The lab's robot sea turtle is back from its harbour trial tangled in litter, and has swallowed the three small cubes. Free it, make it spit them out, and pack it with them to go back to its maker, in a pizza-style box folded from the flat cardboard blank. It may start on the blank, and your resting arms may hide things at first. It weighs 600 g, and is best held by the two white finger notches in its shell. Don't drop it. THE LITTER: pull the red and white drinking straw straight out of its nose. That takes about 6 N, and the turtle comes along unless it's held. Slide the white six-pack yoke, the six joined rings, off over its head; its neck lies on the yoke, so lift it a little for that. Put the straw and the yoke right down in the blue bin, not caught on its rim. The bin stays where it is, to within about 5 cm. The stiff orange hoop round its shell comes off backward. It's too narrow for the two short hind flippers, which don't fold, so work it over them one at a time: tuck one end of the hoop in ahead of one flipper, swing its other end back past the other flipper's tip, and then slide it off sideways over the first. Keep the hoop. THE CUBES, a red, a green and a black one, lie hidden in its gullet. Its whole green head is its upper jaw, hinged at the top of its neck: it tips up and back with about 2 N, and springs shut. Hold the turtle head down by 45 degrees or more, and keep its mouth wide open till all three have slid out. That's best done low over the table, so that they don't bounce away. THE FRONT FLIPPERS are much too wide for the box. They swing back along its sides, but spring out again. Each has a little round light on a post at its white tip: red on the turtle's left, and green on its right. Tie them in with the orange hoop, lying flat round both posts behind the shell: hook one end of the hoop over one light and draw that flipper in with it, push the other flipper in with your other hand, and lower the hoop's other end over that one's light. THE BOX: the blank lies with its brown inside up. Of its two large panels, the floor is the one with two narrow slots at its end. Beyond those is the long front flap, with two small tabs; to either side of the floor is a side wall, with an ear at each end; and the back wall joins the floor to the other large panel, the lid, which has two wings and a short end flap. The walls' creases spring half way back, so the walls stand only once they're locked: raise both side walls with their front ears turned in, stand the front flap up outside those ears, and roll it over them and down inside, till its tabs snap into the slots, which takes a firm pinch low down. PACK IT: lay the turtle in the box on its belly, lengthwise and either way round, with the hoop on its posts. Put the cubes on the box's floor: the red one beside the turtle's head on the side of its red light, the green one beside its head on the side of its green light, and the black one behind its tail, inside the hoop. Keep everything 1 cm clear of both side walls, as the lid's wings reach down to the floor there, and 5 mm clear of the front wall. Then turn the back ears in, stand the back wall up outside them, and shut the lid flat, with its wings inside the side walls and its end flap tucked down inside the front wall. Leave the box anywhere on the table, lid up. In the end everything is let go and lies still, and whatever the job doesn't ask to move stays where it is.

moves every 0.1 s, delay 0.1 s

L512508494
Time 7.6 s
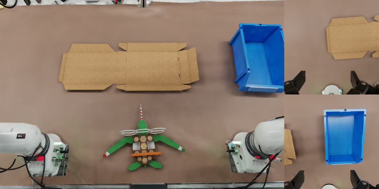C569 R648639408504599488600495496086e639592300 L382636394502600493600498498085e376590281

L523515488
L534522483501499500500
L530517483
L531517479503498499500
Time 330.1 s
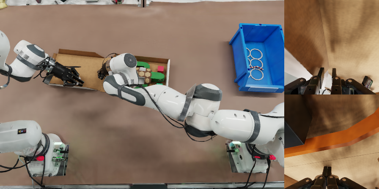C569 R433756386440577523464500407001e562678303 L413749362572565476508526596016e370602317

R506513496499499496500 L492507495
R506513496499499496500 L495505497
R506513496499499496500 L497504498
R506513496499499496500 L497503499
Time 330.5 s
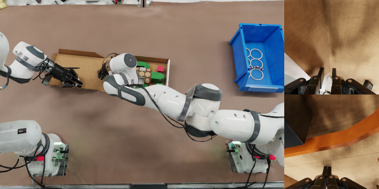C569 R433756386440577523464500407001e562678303 L412750361571566477507526596016e370602317

R506513496499499496500 L498503499
R506513496499499496500 L499502500
R506513496499499496500 L499502500
R506513496499499496500 L499502500
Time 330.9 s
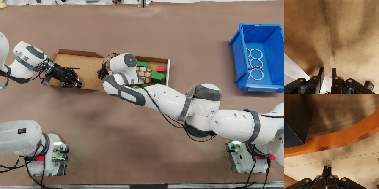C569 R433756386440577523464500407001e562678303 L411750361571566476508526596016e370602317

R506512496499499496500 L499502500
R506513496499499496500 L499502500
R506513496499499496500 L499502500
R506513496499499496500 L500502501
R506513496499499496500
R506512496499499496500
R506513496499499496500
R506513496499499496500 L500502501499500500483
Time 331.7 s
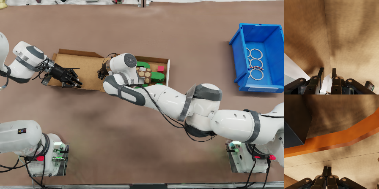C569 R433756386440577523464500407001e562678303 L411750361571567476508526596016e370602317

R506513496499499496500 L500502501499500500483
R506513496499499496500 L500501502499500500484
R506512496499499496500 L501500502
R506513496499499496500 L501500503
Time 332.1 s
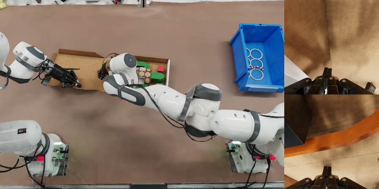C569 R433756386440577523464500407001e562678303 L411751360570567475509527596000e370602317

R506513496499499496500 L501499504
R506513496499499496500 L501499504
R506513496499499496500 L501499504
R506512496499499496500 L501499504
R506513496499499496500 L501499504
R506513496499499496500 L501500503
R506513496499499496500 L501500502
R506513496499499496500
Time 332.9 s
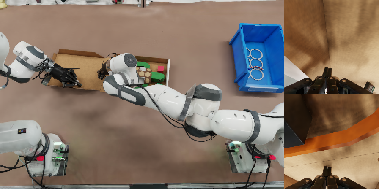C569 R433756386440577523464500407001e562678303 L411751361570567475509526596000e370603317

R506513496499499496500
R506513496499499496500
R506512496499499497500
R506513496499499496500
R506513496499499496500
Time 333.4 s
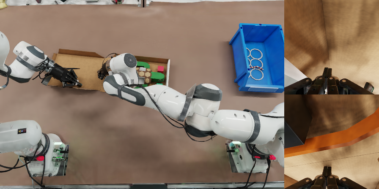C569 R433756386440577523464500407001e562678303 L411751361570567475508527596000e370603318

R506513496499499496500
R506513496499499496500
R506513496499499496500
R506513496499499496500
R506513496499499496500
R506513496499499496500
R506513496499499497500 L500493500
R506513496499499496500 L500486500
R506513496499499496500 L500479501
R506513496499499496500 L499474501
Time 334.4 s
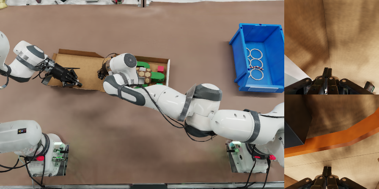C569 R433756386440577523464500407001e562678303 L411750361571566474509528596000e370602317

R506513496499499496500 L499469500501499500514
R506513496499499497500 L498468498
R506513496499499496500 L497474493506499500524
R506513496499499496500 L496481488510499500512
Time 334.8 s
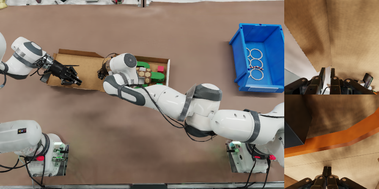C569 R433756386440577523464500407001e562678303 L412744362571565474509528595013e370600314

R506513496499499496500 L497487484511500500510
R506513496499499497500 L498492483512499500526
R506513496499499497500 L499495486513499499525
R506512496499499497500 L500497488514498499524
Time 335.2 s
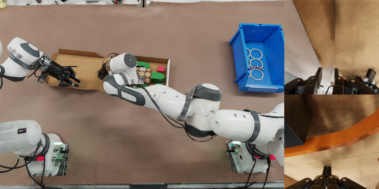C569 R433756386440577523464500407001e562678303 L411741359571567477510522597036e371597308

R506512496499499496500 L501498489514498498513
R506513496499499496500 L501497491512498499500
R506513496499499496500 L500496494509498499500
R506513496499499497500 L500495497507498500500
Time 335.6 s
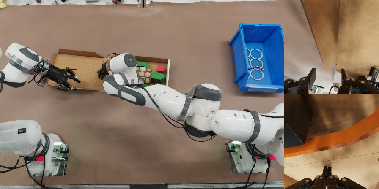C569 R433756386440577523464500407001e562678303 L411742356571568482511516598049e372596305

R506513496499499496500 L500495500506498500500
R506512496499499497500 L500495500506498500500
R506513496499499496500 L500495500506498500500
R506512496499499497500 L501495500506498500500
R506513496499499497500 L501495500506498500500
R506513496499499496500 L501495500506498500500
R506513496499499497500 L500495500506498500500
R506513496499499497500 L500495500506498500500
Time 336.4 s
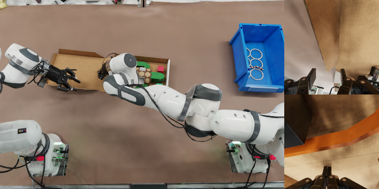C569 R433756386440577523464500407001e562678303 L411742356571568482510515598049e372596304

R506513496499499497500 L500495498505498500500
R506512496499499497500 L500496499504499499500
R506512496499499497500 L500496499504499499500
R506513496499499496500 L500497500504499499500
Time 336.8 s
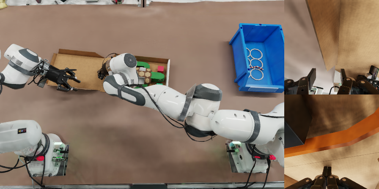C569 R433756386440577523464500407001e562678303 L411742356571568483510513599049e372595303

R506512496499499497500 L500497500504499499500
R506513496499499496500 L500497500503498499500
R506513496499499497500 L500497500503498499500
R506513496499499497500 L500497500503498499500
R506513496499499497500 L501497499503499499500
R506512496499499497500 L501497499503499499500
R506512496499499497500 L501497499503499499500
R506513496499499496500 L501497499503499499500
R506513496499499497500 L501502500504499499500
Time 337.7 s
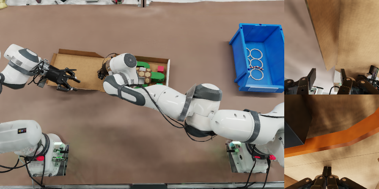C569 R433756386440577523464500407001e562678303 L411742356571568484510513599049e372595303

R506513496499499497500 L502506501504499500500
R506513496499499497500 L502511501503499500500
R506512496499499497500 L502514502
R506513496499499497500 L501512502
